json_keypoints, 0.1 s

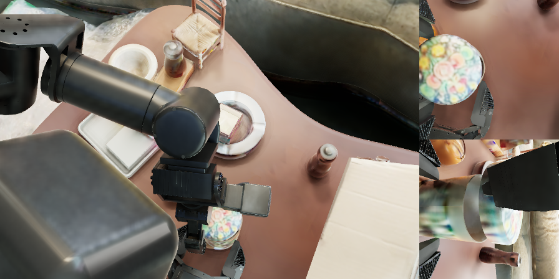R 259 -44 54, 94 8 -33, 9 -100 0, 81. L 257 -19 142, 4 -11 -99, -94 -34 0, 82. Camera 86 -119 1135, 30 16 -94, 48 -88 0
{"right": {"points": [146.5, -54.4, 93.4, 255.1, 5.7, 54.4, 263.8, -94.5, 54.0]}, "left": {"points": [252.4, -5.0, 261.6, 209.2, -36.0, 142.6, 305.0, -1.6, 142.4]}}

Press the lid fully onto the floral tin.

{"right": {"points": [145.3, -55.8, 91.0, 254.1, -3.6, 50.2, 261.6, -88.3, 50.6]}, "left": {"points": [256.3, -10.6, 260.4, 221.1, -38.6, 141.3, 301.0, -10.3, 141.3]}}
